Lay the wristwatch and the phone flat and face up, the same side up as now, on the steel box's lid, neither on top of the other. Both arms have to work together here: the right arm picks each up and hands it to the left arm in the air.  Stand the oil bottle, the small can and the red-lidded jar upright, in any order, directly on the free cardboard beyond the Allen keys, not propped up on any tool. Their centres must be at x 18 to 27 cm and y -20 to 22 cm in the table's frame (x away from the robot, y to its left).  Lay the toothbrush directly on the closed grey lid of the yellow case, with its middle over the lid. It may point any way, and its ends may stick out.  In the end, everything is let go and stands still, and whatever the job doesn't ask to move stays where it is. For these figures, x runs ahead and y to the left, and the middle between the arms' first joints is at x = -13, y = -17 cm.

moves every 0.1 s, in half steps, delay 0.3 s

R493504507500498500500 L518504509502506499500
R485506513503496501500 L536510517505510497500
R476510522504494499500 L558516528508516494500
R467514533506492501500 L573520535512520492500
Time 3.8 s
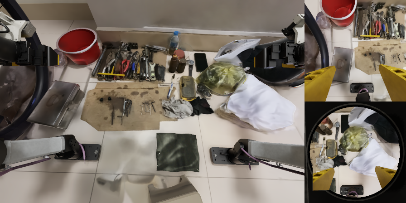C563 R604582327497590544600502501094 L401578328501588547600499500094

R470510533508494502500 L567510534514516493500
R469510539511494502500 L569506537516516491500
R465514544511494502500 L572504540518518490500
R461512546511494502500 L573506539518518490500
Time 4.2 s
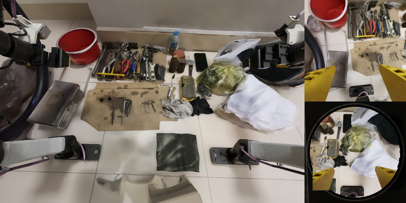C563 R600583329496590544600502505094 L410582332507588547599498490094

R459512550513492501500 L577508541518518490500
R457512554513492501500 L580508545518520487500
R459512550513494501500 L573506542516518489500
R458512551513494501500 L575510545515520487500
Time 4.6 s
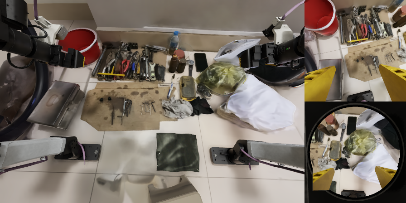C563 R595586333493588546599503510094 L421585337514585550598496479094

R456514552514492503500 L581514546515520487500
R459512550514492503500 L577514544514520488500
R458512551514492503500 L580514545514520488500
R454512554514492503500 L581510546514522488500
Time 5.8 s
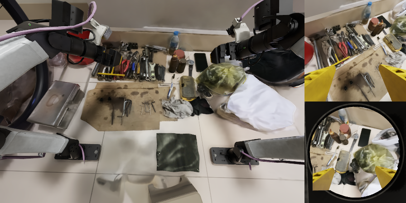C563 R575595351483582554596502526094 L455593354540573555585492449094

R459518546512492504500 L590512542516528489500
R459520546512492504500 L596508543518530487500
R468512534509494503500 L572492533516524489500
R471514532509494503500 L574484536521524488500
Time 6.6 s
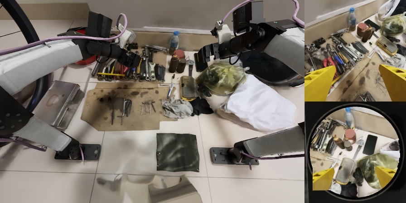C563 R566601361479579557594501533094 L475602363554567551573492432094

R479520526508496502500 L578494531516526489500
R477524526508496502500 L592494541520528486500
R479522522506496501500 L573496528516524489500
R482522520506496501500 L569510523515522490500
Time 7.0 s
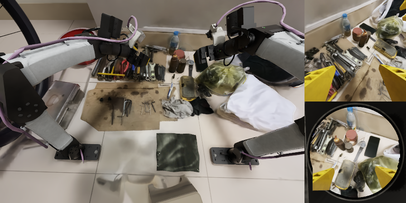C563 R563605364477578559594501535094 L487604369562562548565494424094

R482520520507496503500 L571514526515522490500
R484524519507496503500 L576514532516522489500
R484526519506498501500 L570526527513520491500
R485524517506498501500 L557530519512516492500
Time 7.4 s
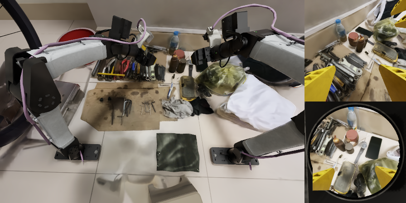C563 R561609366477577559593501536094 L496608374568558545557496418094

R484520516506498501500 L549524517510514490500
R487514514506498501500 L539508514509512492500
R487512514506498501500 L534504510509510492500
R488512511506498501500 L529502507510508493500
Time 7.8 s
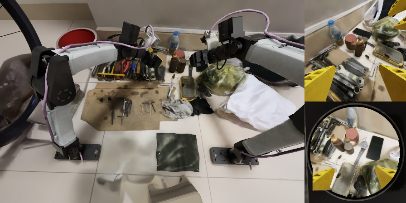C563 R560613368476577559593501536094 L505615378572555542552497414094

R488512511 L528506505508508494500
R488512511 L525512505507508495500
R488510511 L522518504504506495500
R490510510 L522516504504506495500
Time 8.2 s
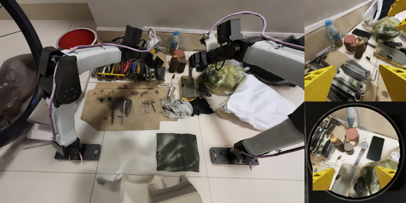C563 R560615368476577560593501536094 L507617379574553542550498413094

R488512508 L521514502504506495500
R488512508 L520516501502506496500
R488510508 L517514500502506496500
R490506507 L516510499502506496500
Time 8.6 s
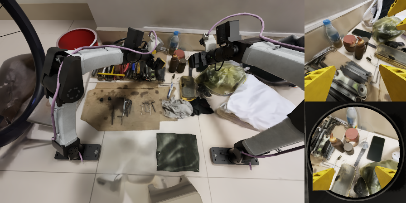C563 R560616369476576560593501536094 L509620380574552542549499413094

R490504507 L516506499502506496500
R490504507 L515504497501506497500
R491504504 L515506497501506497500
R495504503 L512506496
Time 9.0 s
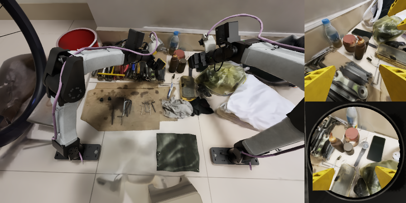C563 R560617369476576560593501536094 L509621381575552542549499413094

L513502498
L509496499
L506492501
L502490503
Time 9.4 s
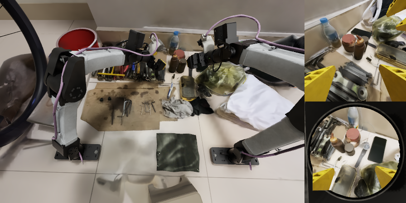C563 R558617370475576560593501537094 L510622380575552541548499412094

L501494502
L499496503
hold
hold
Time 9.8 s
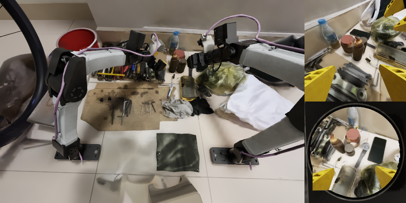C563 R558617370475575561593501537094 L511622380576551540547499412094

hold
L516512506498498501477
L532522512500498500477
L554536518498498501488
L564550522
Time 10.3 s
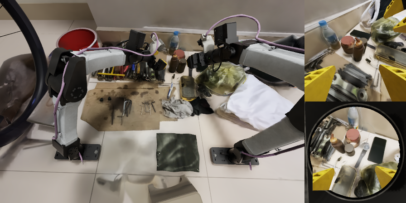C563 R558617370475575561593501537094 L511621380577550540547499412089

L551544521497496502500
L540542519495494503500
L529536521493492505500
L525530522495492503500
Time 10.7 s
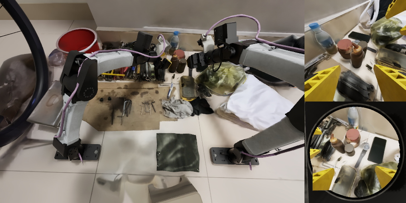C563 R558617370475575561593501537094 L521625383578548539544501410072

L521532517493492505500
L515536511492492506500
L512534511492492506500
L506530508492494506500
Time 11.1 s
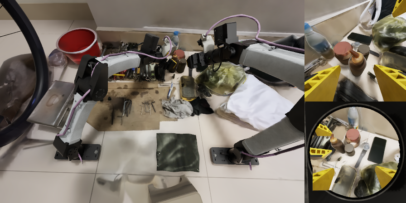C563 R558617370475575561593501537094 L528628387579547539544501410072

L505528507492494506500
L505526507493494505500
L506528505493494505500
L502526503493494505500
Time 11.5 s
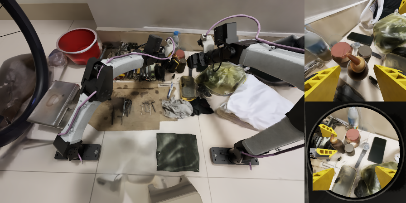C563 R558617370475575561593501537094 L531631388578548539544501410072

L502526503492494506500
L501524504492494506500
L499522503493494505500
L496522501493494505500
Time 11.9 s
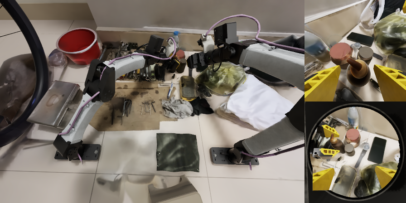C563 R558617370475575561593501537094 L533632389578548539544501410072

L494524499493494505500
L494524499493494505500
L493524500493494505500
L493522497493494505500
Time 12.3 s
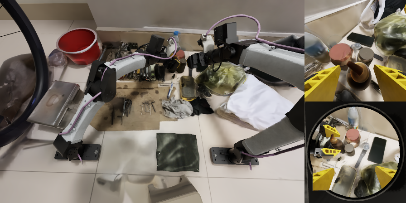C563 R558617370475575561593501537094 L534632390579548539544501410072

L493522497495496506500
L495520496496498505500
L498514497
L499508498
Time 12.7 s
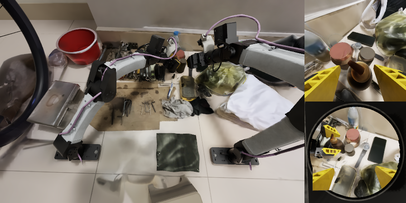C563 R558617370475575561593501537094 L533633390577549541546500411072

hold
hold
hold
hold
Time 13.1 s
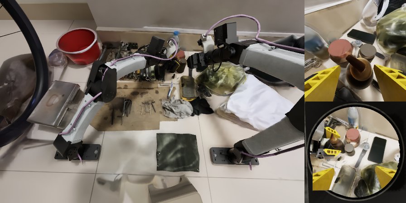C563 R558617370475576561593501537094 L533635390576551540547500412072

R500500500500500500488 L500498500500500500460
R500500500500500500488 L500498500500500500460
R500500500500500500493 L500498500500500500460
L500498500500500500460
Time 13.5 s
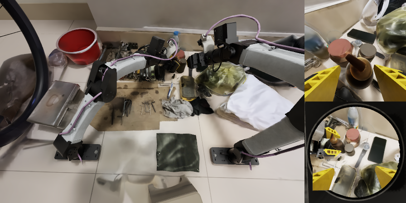C563 R558617370475576561593501537092 L533635390576551540547500412062

L500498500500500500460
L500498500500500500460
hold
hold
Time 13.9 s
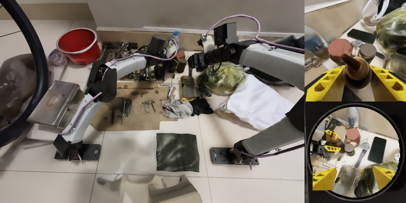C563 R558617370475576561593501537084 L533635390576551540547500412045

L493486497
L487474495
L478450489
L470426484
L462400480
L460376477
L457356481507500493490
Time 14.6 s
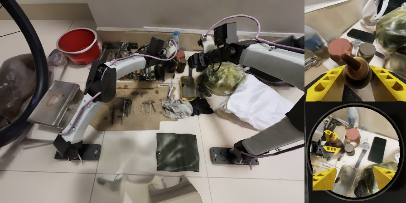C563 R558617370475576561593501537084 L532635388576552540547499412045

L469360494514500488490
L458360492517500486490
L444374485515498487490
L452394487514498488490
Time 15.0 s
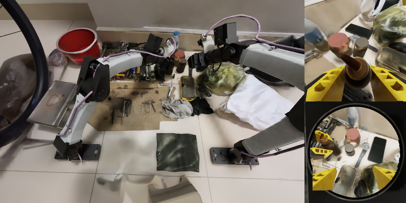C563 R558617370475576561593501537084 L527631383573558537548496412045

L448390492519496485490
L445392492520494484490
L429402481519492485490
L422398486522490482490
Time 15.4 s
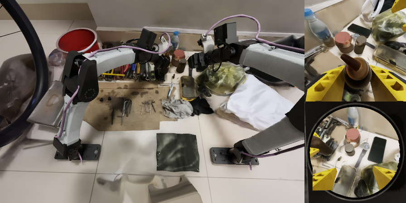C563 R558617370475576561593501537084 L518625380571560538550495413045

L447396500525492483490
R486502497 L448398502526492482490
R472506495500504500500 L443404498526490482490
R468506493 L442416494521490485490
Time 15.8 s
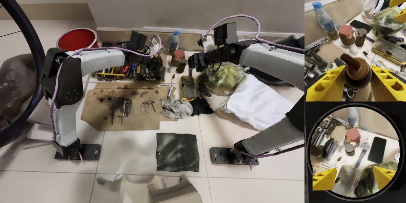C563 R558617370475576561593501537084 L507624374568561539554494416045

R460522508 L433414495521488485490
R461536525501506502500 L433408498524486486490
R463544535503506501500 L428414491524486486490
R466538546507506503500 L424416492523486487490
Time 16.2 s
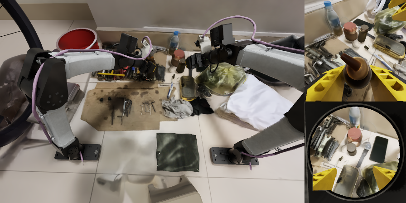C563 R555619369476576560593500537084 L497623371567560543557495418045

R470522555511504505500 L422418493524486486490
R472514565515504507500 L417424489523486487490
R475498556515502507500 L441426495523490487490
R478498549515502507500 L444428493522490490490
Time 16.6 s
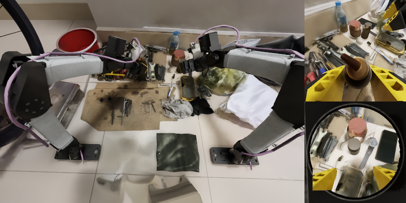C563 R551630371479580556594500535084 L485621367564559548562496422045

R479498546513500505500 L440430491522490490490
R476502553513500505500 L424436482520488491490
R479500544511500505500 L438434492522492490490
R481498540511500505500 L442434489522492490490
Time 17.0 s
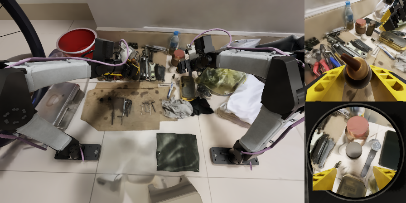C563 R549636377479579557594500534084 L474620363561559553568496426045

R483496536511500505500 L441438485520494491490
R481496540511500505500 L425442476520492491490
R483494536511500505500 L443442484522496492490
R484494533509500503500 L443446481520496494490
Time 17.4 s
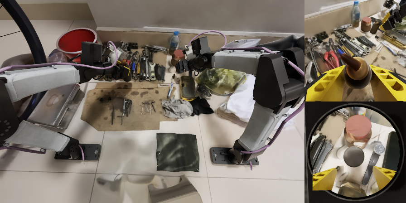C563 R548640381479579558594500534084 L462619360557558558573496432045

R484494533509500503500 L442452479518498495490
R483494536511500505500 L429458471517496496490
R486492532511500505500 L444458478517496496490
R487492526509500503500 L450472476515498497490
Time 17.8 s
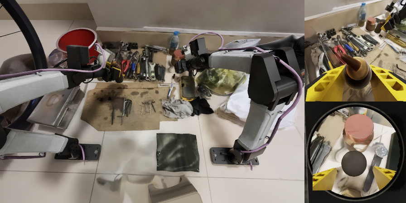C563 R547643384479579558594500534084 L451617356554556563578497437045

R487490526509500503500 L449488475515500497490
R486488529509500503500 L439498472514498495490
R487486526509500503500 L457508484515500497490
R489484522508500504500 L488508496520506498490
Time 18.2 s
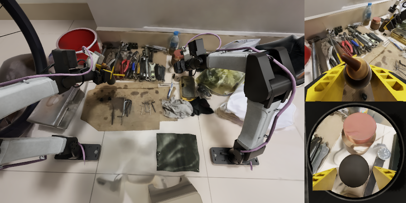C563 R546645385479579558594500534084 L441617353550555567581497442045

R491482518508500504500 L506492505523508498490
R491480518508500504500 L508494512522508497490
R490482517508500504500 L507492514522506497490
R490482517508500504500 L507488517522506497490
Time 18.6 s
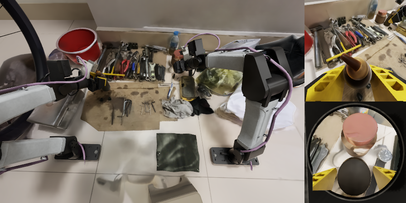C563 R546646387479578558594500534084 L432626348547558567584495446045

R491484516507500503500 L507488514520506498490
R494490509 L506482515522506497490
R495496503 L506482515522506497490
L506484513520506498490
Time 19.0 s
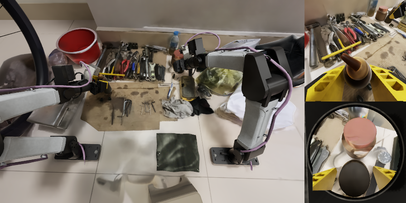C563 R545645388478577560594500534084 L432631348547557567584495445045

L506482513519506499490
L506480513519506499490
L504482509516506499490
L505486507515506497490
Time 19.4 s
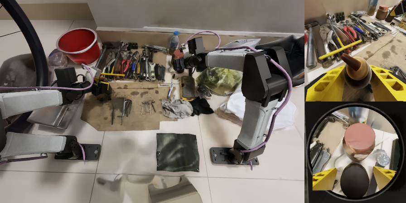C563 R545643389478576561594500534084 L432634348548556568583496445045

L505488504513504498490
L507488503510504498490
L504488502509504499490
L503488501506504498490
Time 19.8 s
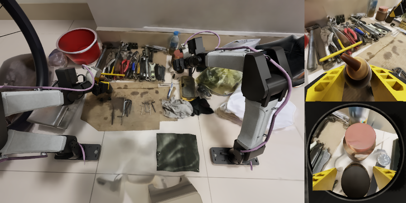C563 R544643389477576561594500534084 L432634349548554569583498444045

L503488501506504498490
L503488501506504498490
L504488499506504498490
L504488499506504498490
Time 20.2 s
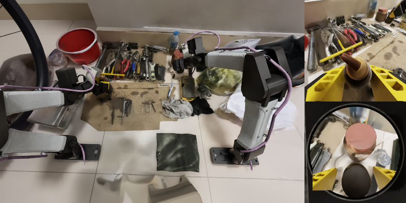C563 R544643389477576561594500534084 L432634350549553570583498444045

L503488501506502498490
L501490502
L502490503
L501490504
L498490504
